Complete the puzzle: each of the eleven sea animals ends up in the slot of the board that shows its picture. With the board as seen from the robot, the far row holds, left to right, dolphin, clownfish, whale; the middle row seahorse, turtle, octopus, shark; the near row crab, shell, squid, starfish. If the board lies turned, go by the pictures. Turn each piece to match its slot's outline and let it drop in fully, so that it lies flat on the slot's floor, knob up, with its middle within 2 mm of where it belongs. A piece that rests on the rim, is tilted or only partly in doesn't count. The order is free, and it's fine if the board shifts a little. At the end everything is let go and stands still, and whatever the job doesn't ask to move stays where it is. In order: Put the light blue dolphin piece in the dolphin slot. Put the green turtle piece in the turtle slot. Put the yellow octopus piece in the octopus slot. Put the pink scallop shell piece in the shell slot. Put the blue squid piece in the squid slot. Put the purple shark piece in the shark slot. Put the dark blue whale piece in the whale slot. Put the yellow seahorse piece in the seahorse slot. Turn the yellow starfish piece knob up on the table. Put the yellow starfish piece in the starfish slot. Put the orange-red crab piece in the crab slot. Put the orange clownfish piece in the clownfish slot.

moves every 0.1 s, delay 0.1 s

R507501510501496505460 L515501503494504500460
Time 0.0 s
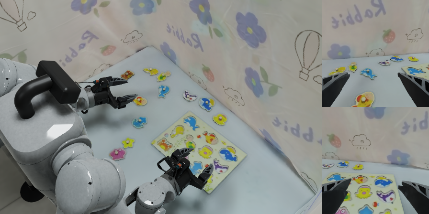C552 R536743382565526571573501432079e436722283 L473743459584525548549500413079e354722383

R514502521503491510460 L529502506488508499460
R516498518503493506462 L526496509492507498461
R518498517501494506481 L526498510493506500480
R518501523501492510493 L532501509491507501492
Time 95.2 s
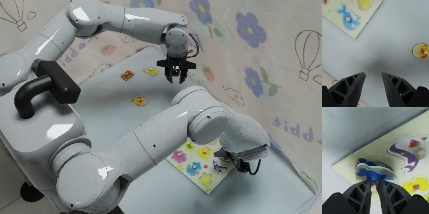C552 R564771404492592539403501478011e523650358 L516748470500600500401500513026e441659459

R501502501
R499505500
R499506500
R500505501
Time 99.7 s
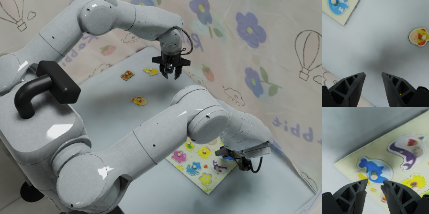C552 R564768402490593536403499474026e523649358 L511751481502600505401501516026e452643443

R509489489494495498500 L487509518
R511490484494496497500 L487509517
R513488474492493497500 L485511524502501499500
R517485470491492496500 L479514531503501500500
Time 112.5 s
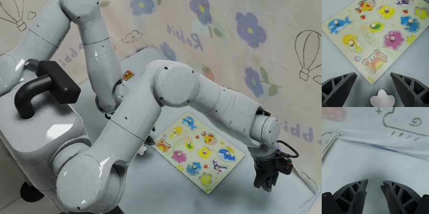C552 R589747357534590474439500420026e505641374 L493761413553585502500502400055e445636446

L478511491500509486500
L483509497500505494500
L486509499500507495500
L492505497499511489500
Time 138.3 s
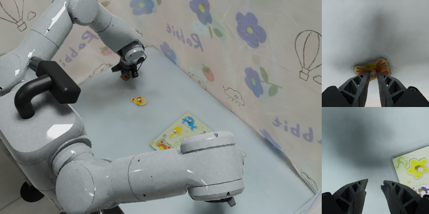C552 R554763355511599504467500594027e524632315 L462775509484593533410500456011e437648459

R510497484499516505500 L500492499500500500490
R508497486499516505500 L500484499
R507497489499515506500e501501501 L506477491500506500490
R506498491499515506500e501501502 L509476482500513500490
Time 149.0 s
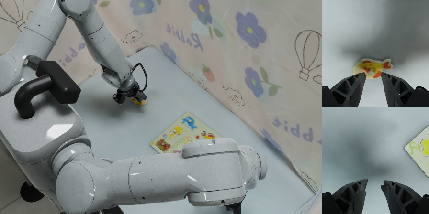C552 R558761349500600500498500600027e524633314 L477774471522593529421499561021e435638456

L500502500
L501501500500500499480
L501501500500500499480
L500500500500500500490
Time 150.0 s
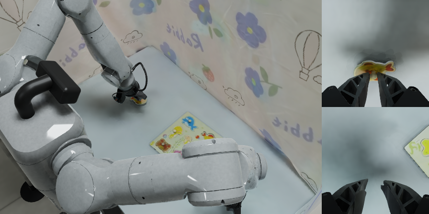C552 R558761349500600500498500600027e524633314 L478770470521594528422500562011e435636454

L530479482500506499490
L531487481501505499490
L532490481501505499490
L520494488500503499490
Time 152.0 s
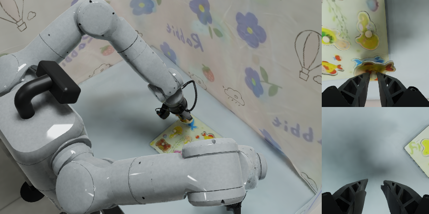C552 R558761349500600500498500600027e524633314 L528763436529594520443500582011e456641435

L519502488500503499490
L525504484500505500490
L527504481500505500490
L526504484498505501490
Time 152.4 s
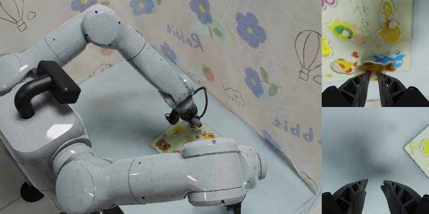C552 R558761349500600500498500600027e524633314 L537764430530594518448500585011e461647431

L523505486496505501490
L518504490497503500490e504518503
L514505491496504501490e503519505
L512506491495504502490
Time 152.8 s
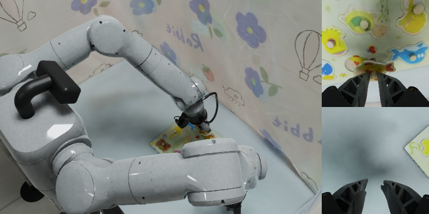C552 R558761349500600500498500600027e524633314 L543766426529595512454503589011e464653430

L512504494496503501490
L510504494496504501490
L507504496497504501490
L506505498498503501490e500516505
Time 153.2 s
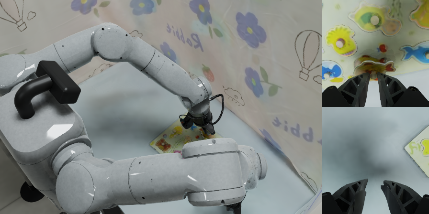C552 R558761349500600500498500600027e524633314 L547768423527596504460508591011e465659430

L504504499498503501490e500515506
L504505497495503502490
L504505498495505503490
L503505500497503502490
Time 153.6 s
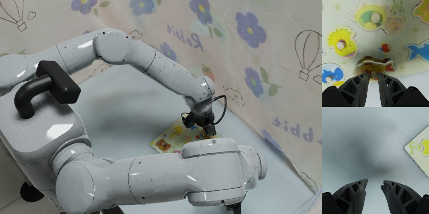C552 R558761349500600500498500600027e524633314 L548770422524597497466511593011e465664431

L502503501
hold
hold
hold
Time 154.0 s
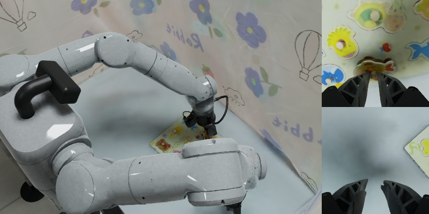C552 R558761349500600500498500600027e524633314 L549771422523597496466512593011e465666430

hold
L500499499
L500499498500501499490
L500501498
L500503500
L500504501
L500505501
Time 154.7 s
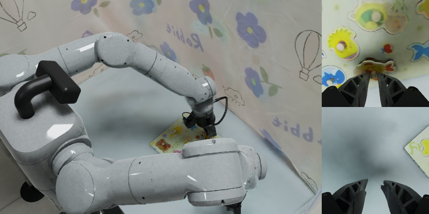C552 R558761349500600500498500600027e524633314 L549772421524597496467512594011e465666430

L501503502e498509504
L502502503e498509504
L501501501499499500516
L501500501500500500516
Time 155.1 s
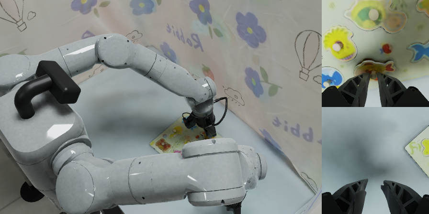C552 R558761349500600500498500600027e524633314 L549773422524597496467512594013e465669431

L501499500500500500512
L501499500
hold
hold
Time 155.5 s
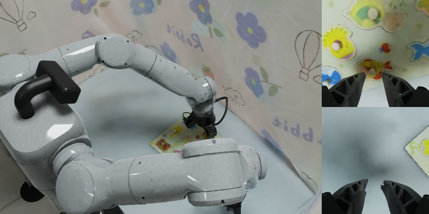C552 R558761349500600500498500600027e524633314 L549773422524597496467512594025e465668430

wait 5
L499494500506500503500
L499487501513500505500
L496482489509500501500
L490481481503500497500
L485485478501501498500
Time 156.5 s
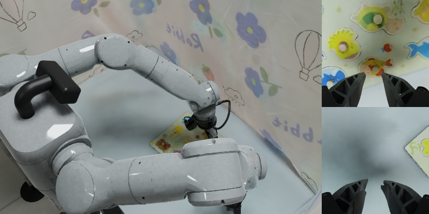C552 R558761349500600500498500600027e524633314 L547767419522597507466501594025e466664428

L486489479501501498500e494486509
L490494486e495495509
L492496486500501499500
L494496488501501498500
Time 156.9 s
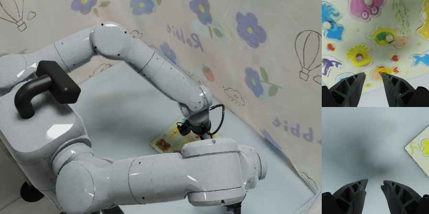C552 R558761349500600500498500600027e524633314 L543765412523597508466500594025e464658431

L494496490
L495496493501500498500
L496497495
L496498494e497502506
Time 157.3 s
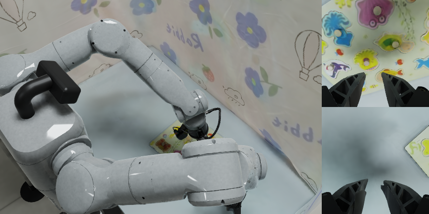C552 R558761349500600500498500600027e524633314 L540763408526596509467500594025e464656431

L498498497501500499500e497504507
L497499494500500498500
L495499493500500498500
L497499496
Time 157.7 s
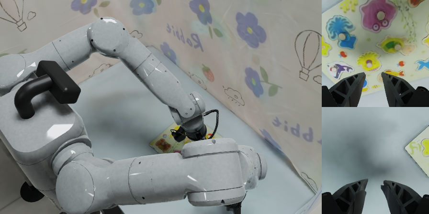C552 R558761349500600500498500600027e524633314 L539763406528595510466500594025e463657433

hold
hold
hold
hold
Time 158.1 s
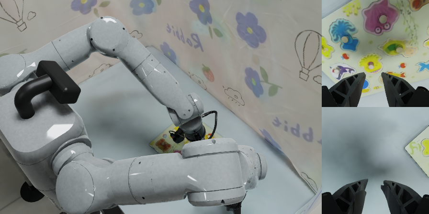C552 R558761349500600500498500600027e524633314 L539763406528595510466501594025e463656433

hold
hold
hold
hold
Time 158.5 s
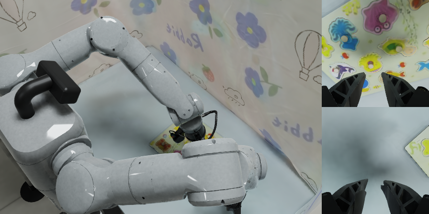C552 R558761349500600500498500600027e524633314 L539763406529595510466500594025e463656433

hold
hold
hold
hold
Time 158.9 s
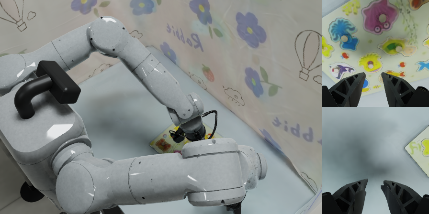C552 R558761349500600500498500600027e524633314 L539763406529595510466500594025e463656433

hold
hold
hold
hold
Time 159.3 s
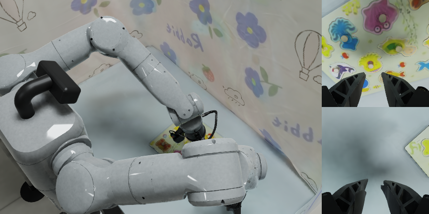C552 R558761349500600500498500600027e524633314 L539763406529595510466500594025e463656433

done
